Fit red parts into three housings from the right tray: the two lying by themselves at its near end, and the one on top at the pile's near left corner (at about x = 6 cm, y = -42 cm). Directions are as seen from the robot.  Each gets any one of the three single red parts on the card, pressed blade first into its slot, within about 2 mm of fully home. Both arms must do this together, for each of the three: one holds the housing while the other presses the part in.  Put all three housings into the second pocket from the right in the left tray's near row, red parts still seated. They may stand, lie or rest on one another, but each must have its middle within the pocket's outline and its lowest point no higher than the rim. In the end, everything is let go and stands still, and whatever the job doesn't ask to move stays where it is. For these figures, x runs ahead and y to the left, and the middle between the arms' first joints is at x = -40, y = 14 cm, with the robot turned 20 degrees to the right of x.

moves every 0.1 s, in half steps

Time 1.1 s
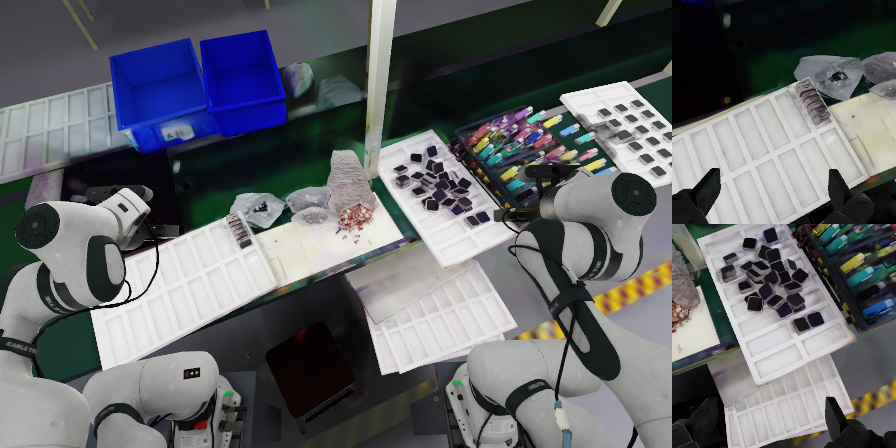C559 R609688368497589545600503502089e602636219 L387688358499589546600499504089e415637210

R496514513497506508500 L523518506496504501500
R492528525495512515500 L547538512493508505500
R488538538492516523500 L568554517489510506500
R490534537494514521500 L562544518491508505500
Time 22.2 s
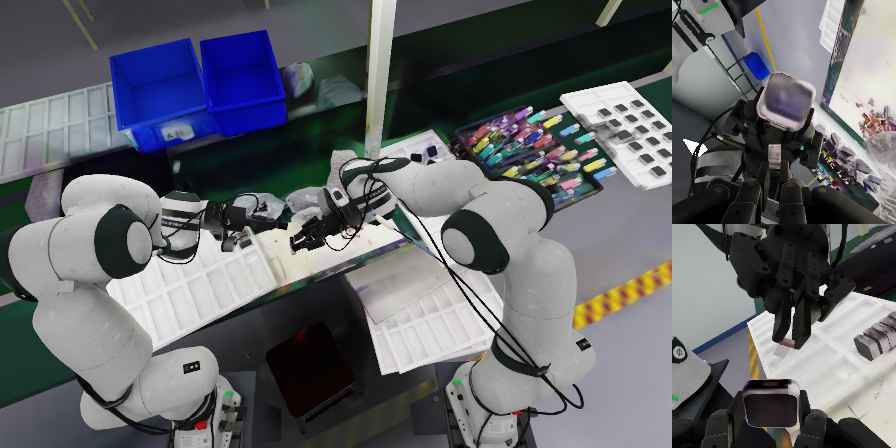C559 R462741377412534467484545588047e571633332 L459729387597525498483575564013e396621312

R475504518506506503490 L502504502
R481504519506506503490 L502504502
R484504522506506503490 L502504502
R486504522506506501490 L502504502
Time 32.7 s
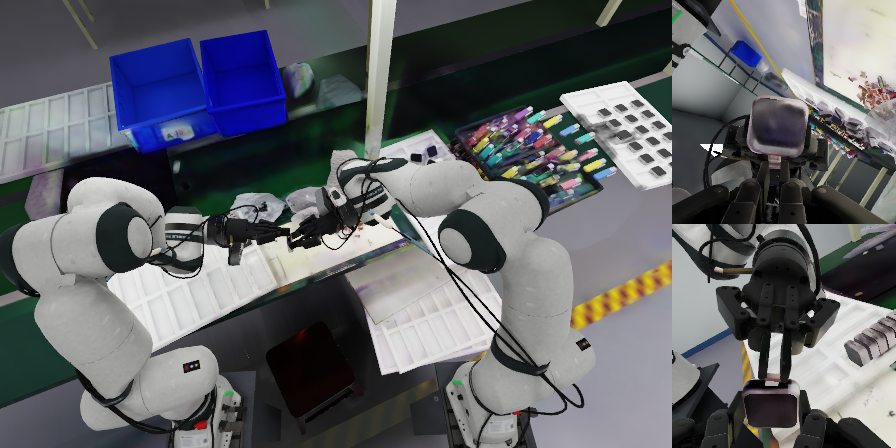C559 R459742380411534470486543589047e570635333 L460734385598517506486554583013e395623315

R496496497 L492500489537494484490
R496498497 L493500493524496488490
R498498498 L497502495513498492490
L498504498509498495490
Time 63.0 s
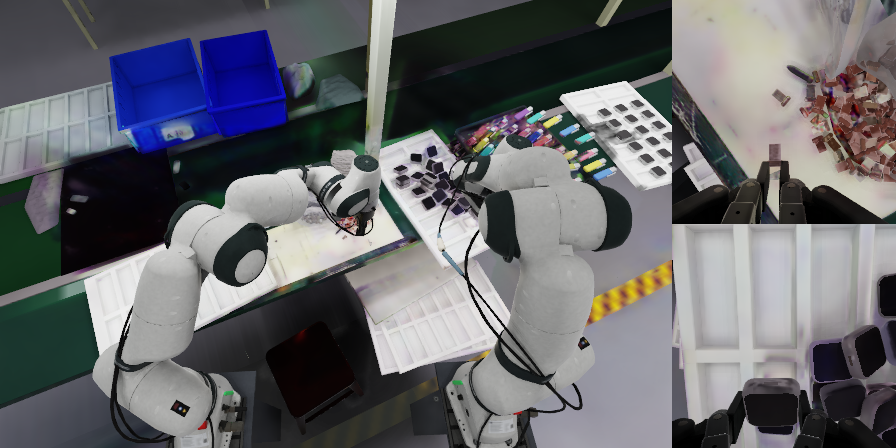C559 R618761418499600500458499591047e588625327 L518767403500600497516503599013e440647330

R395442511484512522490 L478430488476484498490
R386440514486512524490 L470424487472484497490
R393448511488512522490 L466430486472486497490
R420466505491510519490 L474448486478492496490
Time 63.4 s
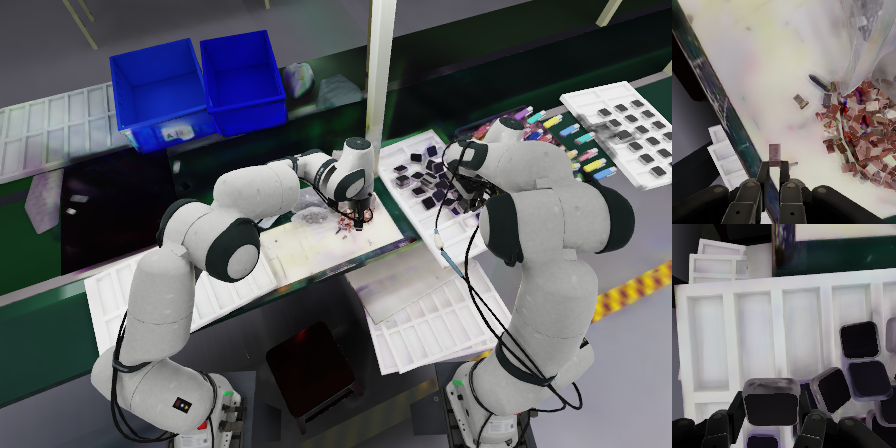C559 R603753420489599492462503592047e587623325 L515758402503599484506515599013e437645331

R423476501491510519490 L472456485479492494490
R415480496491512519490 L471458481477490494490
R404478494489512520490 L465454480475488492490
R419482497491510517490 L470460485481492495490
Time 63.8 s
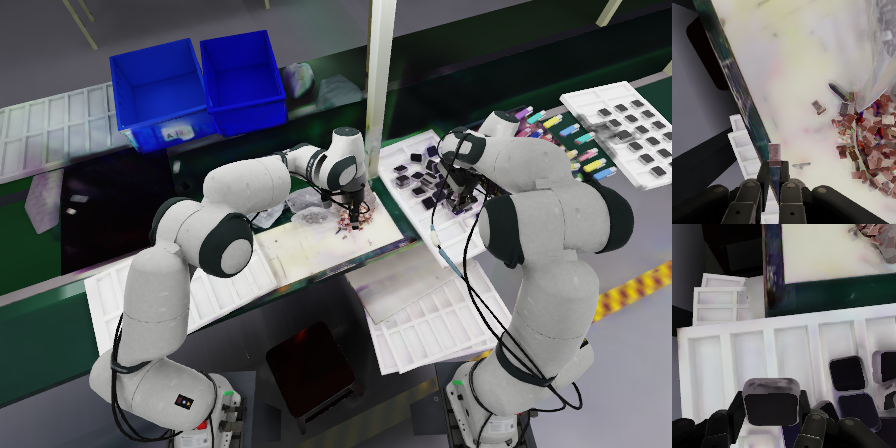C559 R592749418480597487466506594047e587623325 L511754400509596474499527596013e433645332

R416484492491510517490 L464460486481490493490
R413488488491512519490 L462460482479490491490
R402490482491512521490 L457458479478488488490
R419492487493510517490 L461466481481492491490
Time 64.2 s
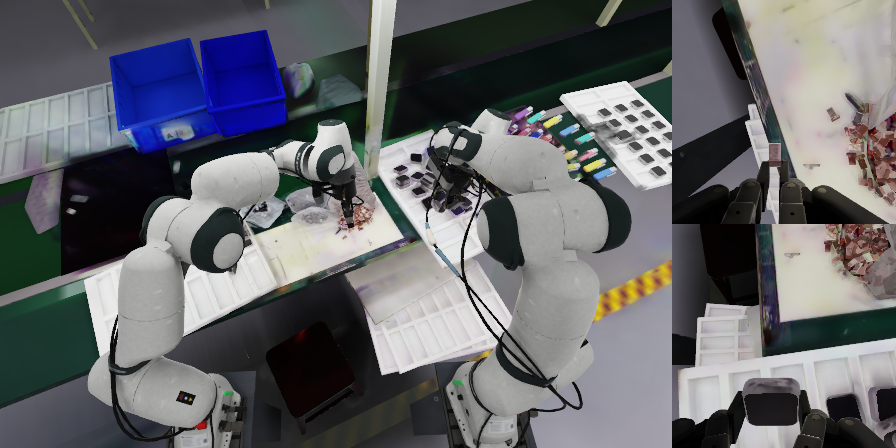C559 R580747416472595483469508595047e586623324 L507749399516592465493537593013e429644333

R417494484491510517490 L457468481484490489490
R414494480491512519490 L455470476482488487490
R403496476488512522490e504498499 L450470472480486485490
R420498481491510517490 L454474472486490490490
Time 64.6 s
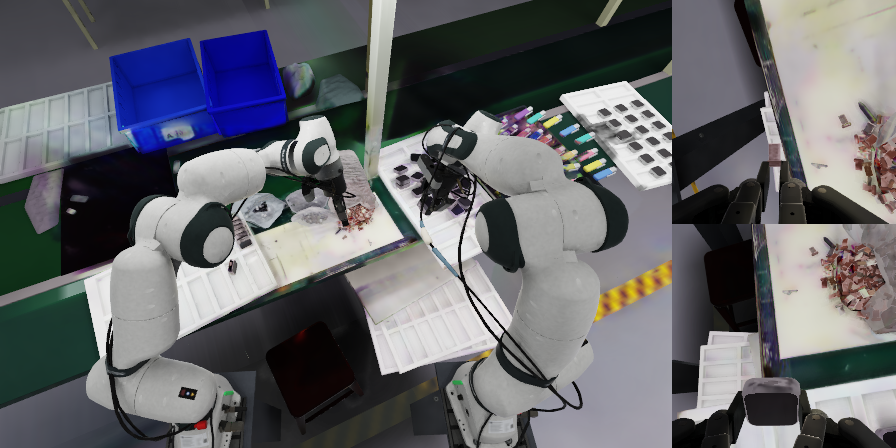C559 R568746413465591479472511595047e585623324 L503746399526587458489546588013e424642334

R420498479491512519490 L450474473486490488490
R418496478489514520490 L450474470486488486490
R409496473488514522490 L447474467485486483490
R429498478491512519490 L452478470488490488490
